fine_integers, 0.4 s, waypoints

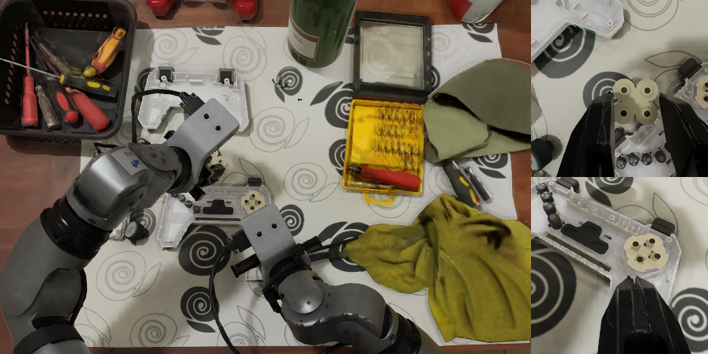R 259 21 16, 63 40 -66, 53 -85 -1, 0. L 336 85 50, 31 -33 -89, -69 -73 3, 32. Camera 163 5 812, 20 1 -98, 4 -100 0
25864,2060,1609,-25667,-7306,-11555,0,33640,8547,5026,26794,-10589,6221,3165

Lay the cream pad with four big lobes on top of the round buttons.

25751,1949,1409,-25777,-7389,-11466,0,28909,11958,5676,21732,-16432,4881,2606
